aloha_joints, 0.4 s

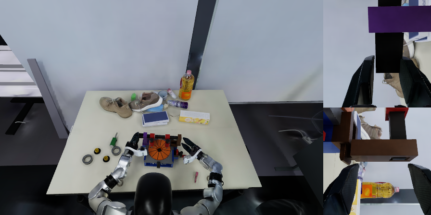R joints -50 -46 14 50 -51 -60 -11, 406 -139 139, 67 74 -3, 2 2 100, 57. L joints -35 43 -29 -14 47 27 -12, 409 127 160, 97 -25 -1, 0 1 -100, 26. Camera -84 -17 987, 66 2 -75, 7 -100 3
[-0.611, 0.752, -0.504, -0.246, 0.815, 0.466, -0.209, 0.30, -0.871, -0.798, 0.246, 0.872, -0.897, -1.041, -0.188, 0.67]

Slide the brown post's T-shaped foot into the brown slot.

[-0.611, 0.752, -0.504, -0.246, 0.815, 0.466, -0.209, 0.00, -0.866, -0.788, 0.224, 0.815, -0.843, -0.974, -0.097, 0.68]
